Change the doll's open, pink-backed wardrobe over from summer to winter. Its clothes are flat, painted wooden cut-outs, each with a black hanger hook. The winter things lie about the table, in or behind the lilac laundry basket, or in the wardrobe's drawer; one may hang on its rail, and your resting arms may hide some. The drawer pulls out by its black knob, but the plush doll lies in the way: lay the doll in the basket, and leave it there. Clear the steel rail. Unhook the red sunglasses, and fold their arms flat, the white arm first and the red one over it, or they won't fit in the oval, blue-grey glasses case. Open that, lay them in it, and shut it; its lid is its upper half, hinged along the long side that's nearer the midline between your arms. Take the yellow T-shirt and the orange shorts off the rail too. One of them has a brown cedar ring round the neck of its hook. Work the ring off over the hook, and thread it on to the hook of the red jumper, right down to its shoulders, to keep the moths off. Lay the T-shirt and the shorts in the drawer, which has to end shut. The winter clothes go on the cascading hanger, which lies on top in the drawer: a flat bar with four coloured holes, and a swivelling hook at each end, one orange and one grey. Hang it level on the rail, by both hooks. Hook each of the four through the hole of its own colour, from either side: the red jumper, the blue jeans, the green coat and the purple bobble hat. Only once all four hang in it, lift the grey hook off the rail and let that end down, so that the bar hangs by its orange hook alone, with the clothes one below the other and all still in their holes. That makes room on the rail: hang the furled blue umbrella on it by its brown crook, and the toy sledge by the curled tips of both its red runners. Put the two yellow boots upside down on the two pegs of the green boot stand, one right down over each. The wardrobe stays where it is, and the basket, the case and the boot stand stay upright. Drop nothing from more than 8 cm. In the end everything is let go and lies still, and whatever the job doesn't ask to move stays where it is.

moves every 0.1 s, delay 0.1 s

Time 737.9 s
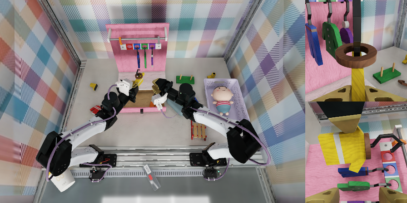C560 R495664371418502557503400508034 L476667375552500585585500448010

R495490503509502498500 L504506502
R497490503507502500500 L504506502
R499491503505503501500 L504506502
R500492503504503501500 L505506501
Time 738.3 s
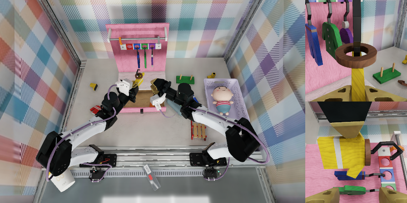C560 R493664370417502556500400503034 L476667375552500585585500448010

R500492503504503501500 L505506501
R500492503504502502500 L505506501
R500493503503502502500 L504506502
R500493503503502502500 L503506502
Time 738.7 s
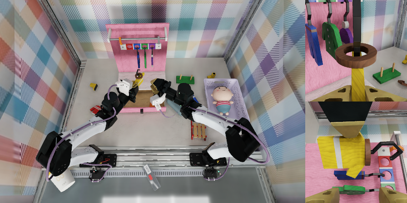C560 R493663371418502557499400502034 L476667375553500585585500447010

R500493503503502502500 L503505502
R500492503503502502500 L503505501
R500493503503502502500 L504505501
R500493503503502502500 L503505501
R500493503503502502500 L503505502
R500493503503502502500 L503505502
R500493503503502502500 L503505501
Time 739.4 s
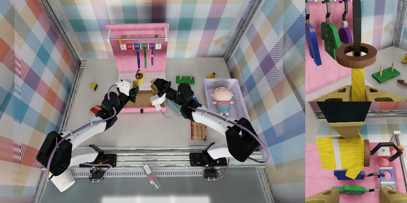C560 R493663371418502557499400502034 L477668375553500585585500447010

R500493503503502502500 L503505501
R500494502503502501500 L503505501
R500495501 L503505501
R500497501 L503505501
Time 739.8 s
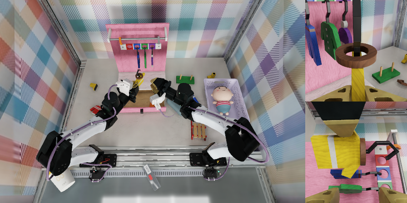C560 R493662371418500558500400500034 L477668375553500585585500447010

R500498500 L503505501
R500498500 L503504501
R500498500 L502503501
hold
